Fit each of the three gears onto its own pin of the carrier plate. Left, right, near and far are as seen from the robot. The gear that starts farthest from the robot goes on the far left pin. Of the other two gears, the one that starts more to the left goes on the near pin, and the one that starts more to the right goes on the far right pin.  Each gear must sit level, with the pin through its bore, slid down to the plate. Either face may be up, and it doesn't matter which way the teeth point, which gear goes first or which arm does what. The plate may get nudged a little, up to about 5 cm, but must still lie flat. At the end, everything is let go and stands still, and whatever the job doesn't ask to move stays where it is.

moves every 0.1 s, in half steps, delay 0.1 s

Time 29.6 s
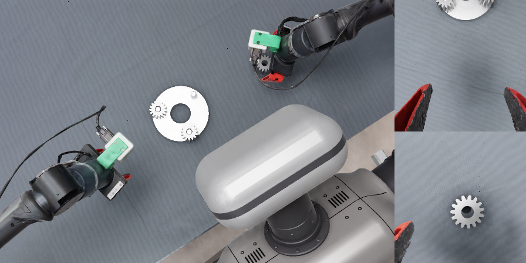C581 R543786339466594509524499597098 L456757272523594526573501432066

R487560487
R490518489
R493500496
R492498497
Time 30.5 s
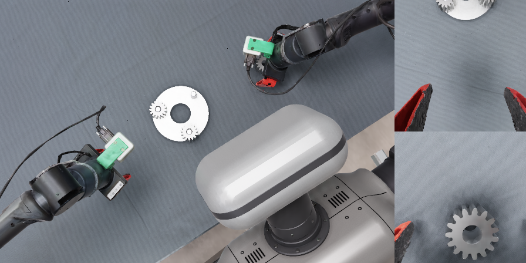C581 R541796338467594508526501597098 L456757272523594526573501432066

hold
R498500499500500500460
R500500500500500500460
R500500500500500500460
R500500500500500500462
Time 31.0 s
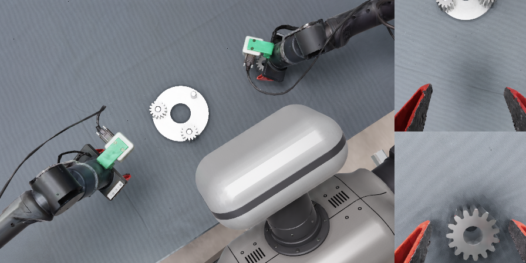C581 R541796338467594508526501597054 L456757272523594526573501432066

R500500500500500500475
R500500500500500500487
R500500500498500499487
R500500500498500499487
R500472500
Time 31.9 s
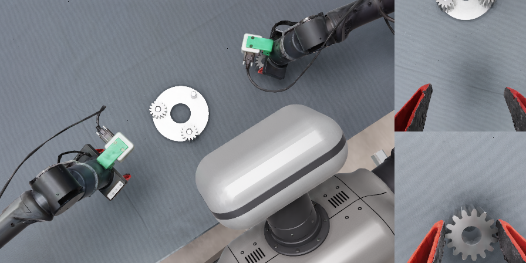C581 R539787337468595504516501599042 L456757272523594526573501432066

R437448477502458504490
R438454475501458503490
R441454477501458503490
R460468489501476503490
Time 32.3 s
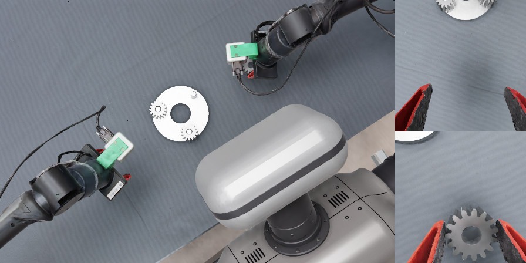C581 R529778331468594494486502599042 L456757272523594526573501432066

R481484497501492503490
R496496500
R499496502
R499496502
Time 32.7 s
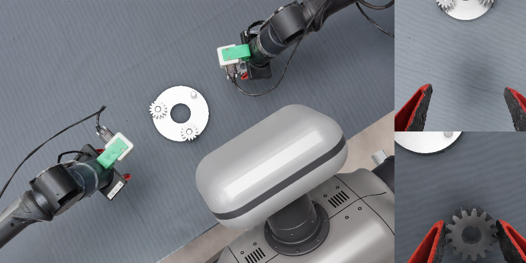C581 R526777331467594493483501598042 L456757272523594526573501432066

R499496502
R499496502
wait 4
R486504496500498500490
R450516485501492498490
R411530465501486498490
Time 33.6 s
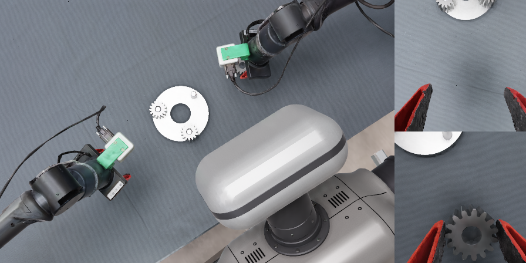C581 R525777331467594493482501598042 L456757272523594526573501432066

R382538440498480499490
R387534428498480499490
R419524442498486499490
R460512465500492500490
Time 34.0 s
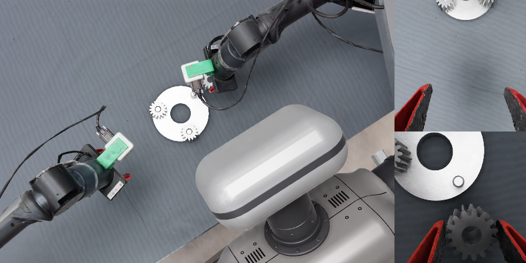C581 R504782321468594489471501596042 L456757272523594526573501432066

R489506488
R503506499
R503506499
R503504499
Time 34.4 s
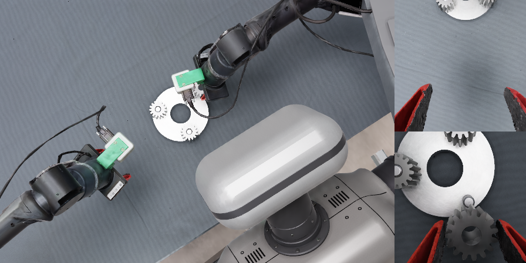C581 R503783320469594489470501595042 L456757272523594526573501432066

R503504499
R503504499
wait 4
R490504496
R473516490499500502490
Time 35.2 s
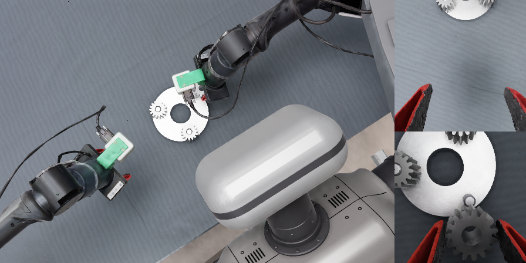C581 R503784320469595490470501595042 L456757272523594526573501432066

R465520488
R475510484
R489502488
R495498497
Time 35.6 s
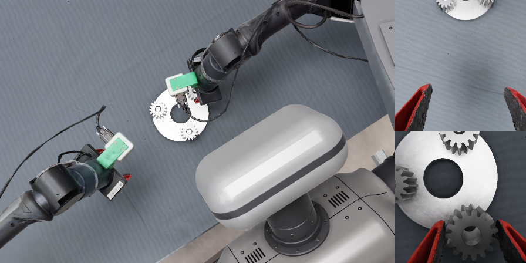C581 R499786319469594489470501596042 L456757272523594526573501432066

hold
R497498498
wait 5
R500504500
R501510498
R501516498
R502520497
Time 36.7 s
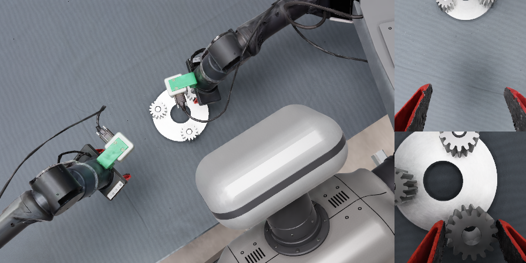C581 R498787319468594489470501595042 L456757272523594526573501432066

R502514497
R499510502
R498510503
R499508502
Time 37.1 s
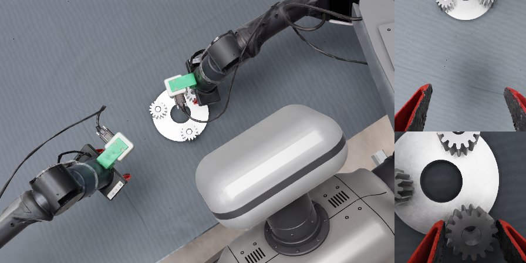C581 R498789319468594489470501595042 L456757272523594526573501432066

R500508500
R502512501
R501512498
R500512500
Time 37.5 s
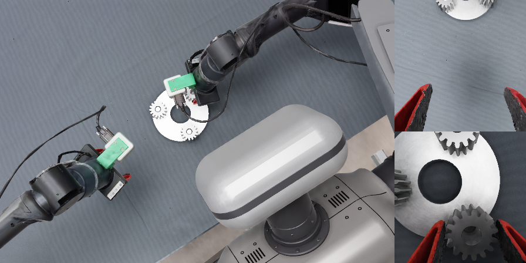C581 R498790319468594489470501595042 L456757272523594526573501432066

R500510500
R501510498
R501510498
R501510498
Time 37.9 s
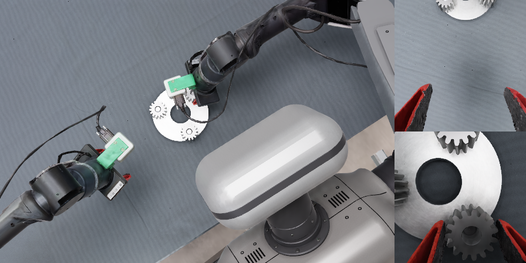C581 R498792319468594489470501595042 L456757272523594526573501432066

R501508498
R501508498
R501508498
R501510498
